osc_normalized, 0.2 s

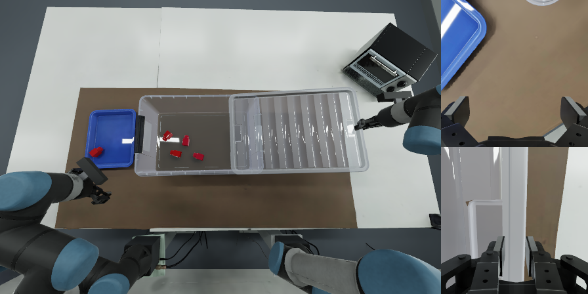R 633 -623 241, 0 -7 -100, 3 -100 7, 20. L 389 450 259, -5 16 -99, -72 -69 -8, 85. Camera 434 7 863, 17 -2 -99, 0 -100 2

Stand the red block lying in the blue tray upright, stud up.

[0.000, 0.000, 0.000, 0.000, 0.000, 0.000, 0.99, 0.331, 0.281, -0.230, 0.188, 0.096, -0.135, -1.00]
